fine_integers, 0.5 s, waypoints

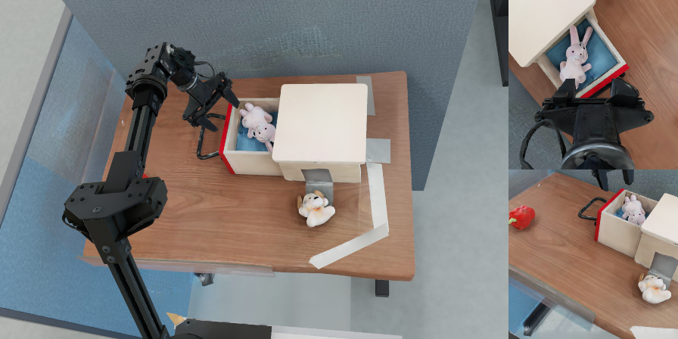R 408 27 131, -4 -31 -95, -81 56 -15, 46. Camera 22 -249 770, 39 27 -88, 19 -96 -21
40765,2666,13108,13299,-26155,3952,4578

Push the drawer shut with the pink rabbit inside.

40114,6631,10820,14352,-26356,3075,4634
